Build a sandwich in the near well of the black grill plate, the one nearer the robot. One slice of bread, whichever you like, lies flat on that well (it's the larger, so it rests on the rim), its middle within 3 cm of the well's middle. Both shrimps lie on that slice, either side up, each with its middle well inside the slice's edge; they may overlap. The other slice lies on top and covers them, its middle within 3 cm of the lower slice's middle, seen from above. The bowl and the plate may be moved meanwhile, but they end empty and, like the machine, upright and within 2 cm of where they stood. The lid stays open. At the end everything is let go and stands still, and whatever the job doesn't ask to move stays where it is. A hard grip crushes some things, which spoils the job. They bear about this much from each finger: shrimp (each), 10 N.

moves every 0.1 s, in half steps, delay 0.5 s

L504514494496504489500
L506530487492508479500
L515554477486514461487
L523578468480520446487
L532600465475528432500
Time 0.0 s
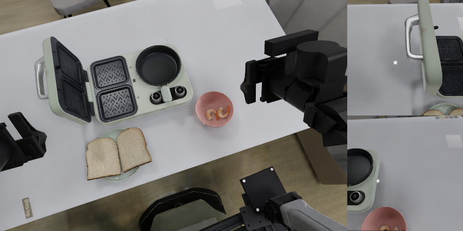C571 R551629314477564573596501529074 L413625275482567572596498526073

L541616462471532426500
L547620459471536421488
L549612459475536420488
L547602459479534420500
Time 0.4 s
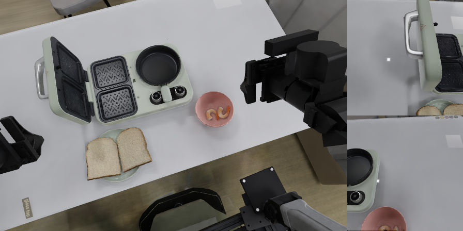C571 R551629314477564573596501529074 L413627272493570571596485525056

L546596458482532421500
L543592459485530423491
L538590458487528424491
L532590465492524433500
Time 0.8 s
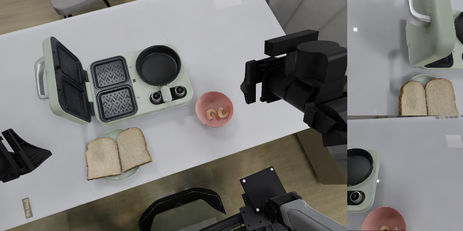C571 R551629314477564573596501529074 L416643266528577557587454520048

L528588473497520444500
L527578486504514464500
L527570492506508481500
L521544494505502490500
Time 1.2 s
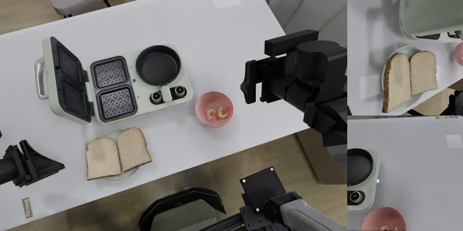C571 R551629314477564573596501529074 L421657259565565540563425519039

L519524489498500490500
L519514487496500489500
L519514487494500489500
L519516487494500489500
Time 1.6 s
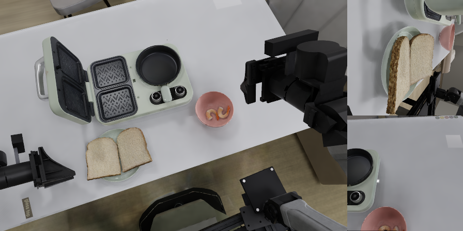C571 R551629314477564573596501529074 L423670258580550533548414516042

L518516485494500489500
L513512489495502491500
L506506493
L503502497
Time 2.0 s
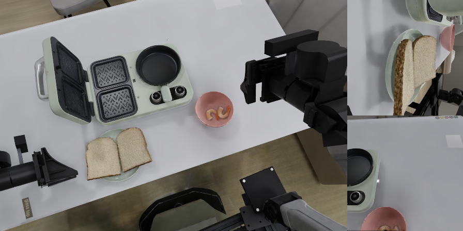C571 R551629314477564573596501529074 L423671258580549534548413514042

L504498499
L504498499
hold
hold
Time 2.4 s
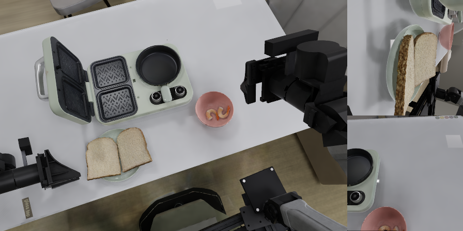C571 R551629314477564573596501529074 L425674256582547533544412516042

hold
hold
L511512502501502497500
L521524505505502496500
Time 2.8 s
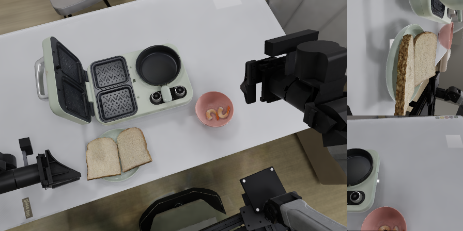C571 R551629314477564573596501529074 L425673256582547533544412515042

L527528509505502496500
L528522511
L524514514
L524510514
L524508514
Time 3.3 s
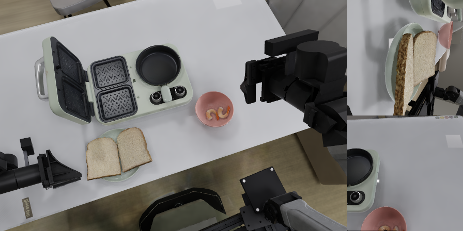C571 R551629314477564573596501529074 L427675256583546532543411515042

L524506514
L517498511
L507492508
L499490509
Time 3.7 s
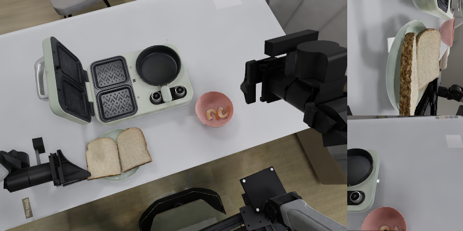C571 R551629314477564573596501529074 L432679258584544532543410511042

L496492508
L496492508503498501473
L496492508503498501473
L496492506503498503487
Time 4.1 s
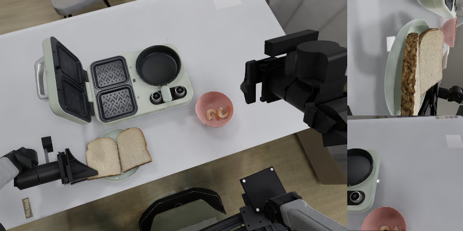C571 R551629314477564573596501529074 L435681258584544531542410513042

L493498505
L494498502
L496498499
L498490501501502502493
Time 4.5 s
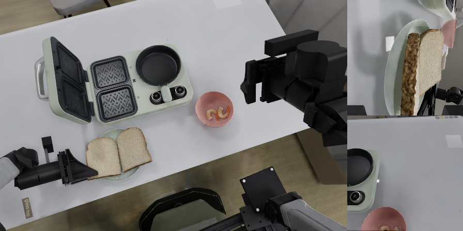C571 R551629314477564573596501529074 L436680259585542532540409514014

L503480501501500502493
L504472501501500502486
L505466502500500500487
L506460500499500498488
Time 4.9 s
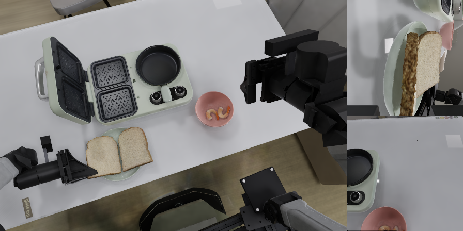C571 R551629314477564573596501529074 L435680260584543533541410513015

L505456502499500498489
L500440506
L499428509
L495432515507500502490
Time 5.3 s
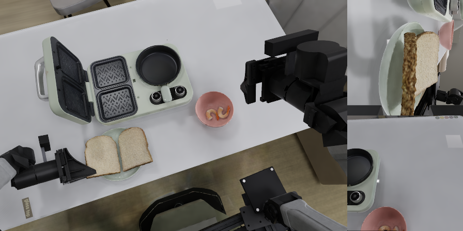C571 R551629314477564573596501529074 L435677259583545533543411512011

L495440515507500502490
L497462514
L498478511
L497488510
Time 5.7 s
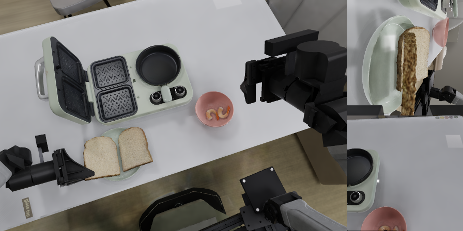C571 R551629314477564573596501529074 L437669258584544531541410515011

L497488510
L497488510
L497490510
L499492509
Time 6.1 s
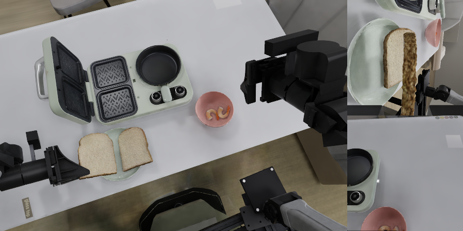C571 R551629314477564573596501529074 L436663259584545532542411514011

L500494506
L501496504
L501496502
L501498502
hold
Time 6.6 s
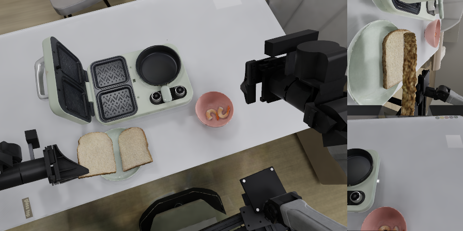C571 R551629314477564573596501529074 L436662259583545532543411513011

hold
hold
hold
hold
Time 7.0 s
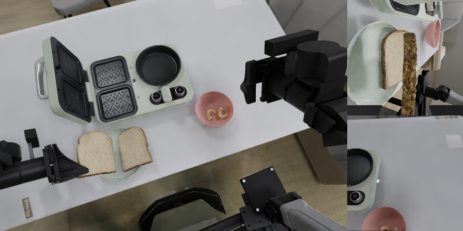C571 R551629314477564573596501529074 L436661260584544532542410513011

L514500510501488497490
L528498518503478497490
L557490522498458490490
L582484519490444478490
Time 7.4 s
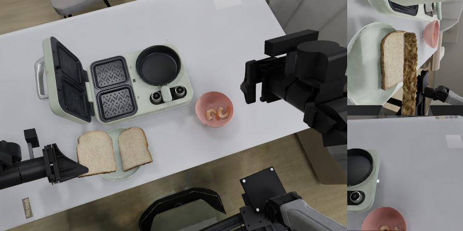C571 R551629314477564573596501529074 L436661260584544533542410513011

L600476517478432463490
L609480511464424449490
L609494518461414446490
L606502529463404445490
L594508540466396447490
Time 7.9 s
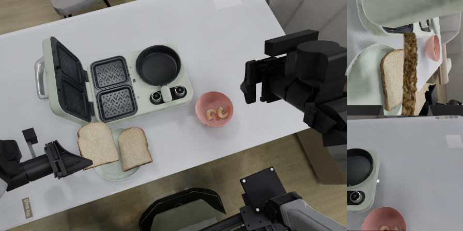C571 R551629314477564573596501529074 L440662268573542554551414497011

L568516552468390448490
L532524569472384459490
L508524580481382471490
L474528599480384482490
